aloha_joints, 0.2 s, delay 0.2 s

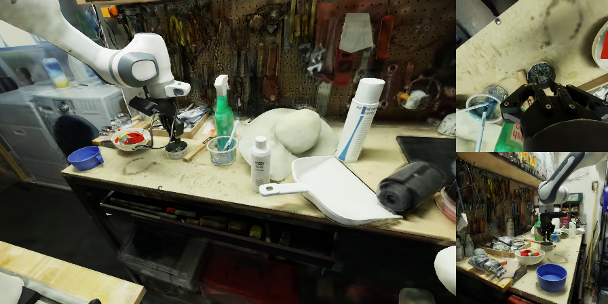R joints -11 18 -8 -117 2 135 9, 556 -197 65, -1 0 -100, 51 86 -1, 32. Camera -18 -596 434, 79 27 -55, 28 -96 -7
[-0.196, 0.306, -0.141, -2.046, 0.031, 2.351, 0.155, 0.36]

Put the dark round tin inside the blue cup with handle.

[-0.195, 0.318, -0.140, -2.058, 0.032, 2.376, 0.159, 0.37]
